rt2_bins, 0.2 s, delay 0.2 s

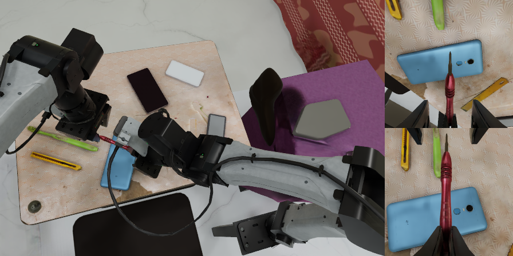R 260 10 100, 41 56 -72, 82 -58 2, 8. L 307 76 134, -13 -15 -98, 82 -57 -2, 37. Camera 62 1 728, 33 -21 -92, -25 -96 14

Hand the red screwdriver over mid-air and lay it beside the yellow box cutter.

0 128 128 128 128 128 128 255 126 126 121 129 128 128 155
